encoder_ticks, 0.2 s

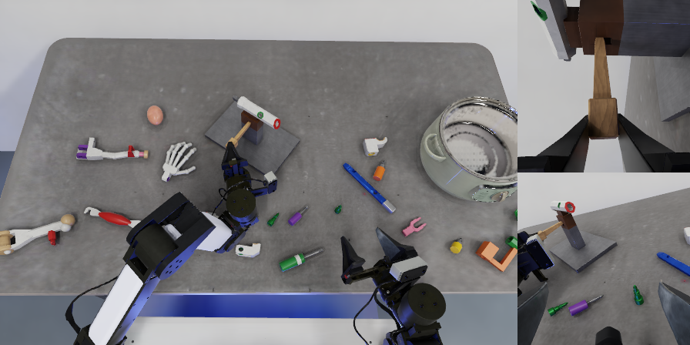R joints 8 -1 0 -9 -14 18, 227 -226 140, 91 37 -18, 29 -89 -34, 88. L joints -45 135 62 81 -56 94, 457 59 99, 98 21 3, 3 -3 -100, 21. Camera -1 4 928, 43 -2 -90, 0 -100 2
2142,2032,2051,1941,1891,2252,88,1536,3583,2755,2968,1407,3120,21

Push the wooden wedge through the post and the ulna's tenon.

2142,2032,2051,1941,1891,2252,88,1541,3592,2775,2950,1421,3122,0
